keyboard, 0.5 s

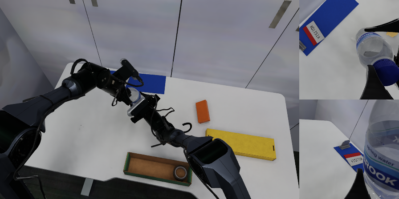R -54 782 478, -51 26 82, 71 -40 57, 55. L -94 676 441, 25 91 33, 64 10 -76, 30. Camera 958, 0 85 52, 100 0 0

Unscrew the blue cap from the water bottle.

R> d2 f2 x10 L> d1 s1 k15 q52 l20 x11
